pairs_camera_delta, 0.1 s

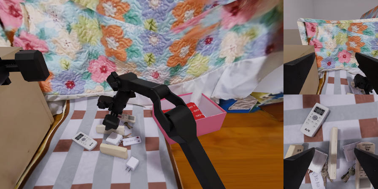R -148 124 712, -45 74 50, 7 -53 84, 86. L -304 -94 368, -12 -57 81, 99 -6 11, 86. Camera 569, 0 -84 -55

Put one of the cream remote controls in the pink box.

R: position x=+0 y=+1 z=+1 rotation rx=+0.1 ry=+0.3 rz=+0.2 grip=-40 | L: position x=+0 y=+0 z=+5 rotation rx=-0.9 ry=+0.4 rz=-0.2
